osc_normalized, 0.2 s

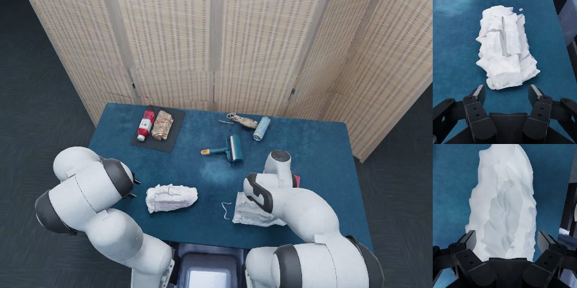R 288 -224 135, -18 -2 -98, -98 -7 18, 85. L 289 384 113, -5 -62 -78, -100 -1 7, 60. Camera -120 -18 1253, 52 4 -85, 10 -99 2

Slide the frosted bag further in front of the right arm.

[0.000, 0.000, -0.003, 0.000, 0.000, 0.000, -1.00, 0.001, 0.003, 0.003, 0.000, -0.006, -0.001, -0.42]
